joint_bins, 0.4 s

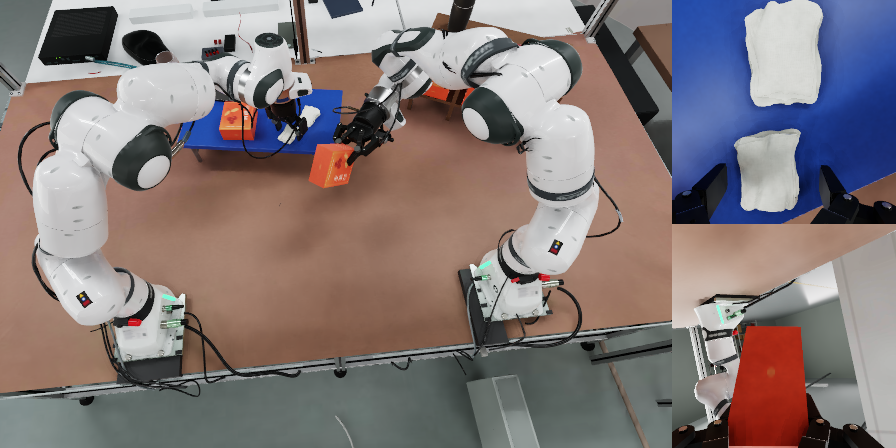R joints -129 -28 154 -113 75 73 47, 294 -71 271, -77 63 -13, -64 -74 19, 50. L joints -56 30 15 -99 -10 128 1, 496 78 148, 0 -2 -100, -61 -79 1, 77. Camera -320 -10 1136, 43 -3 -90, -10 -99 -2

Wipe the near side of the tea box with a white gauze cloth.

161 102 84 91 196 94 165 29 128 128 128 128 128 128 128 223
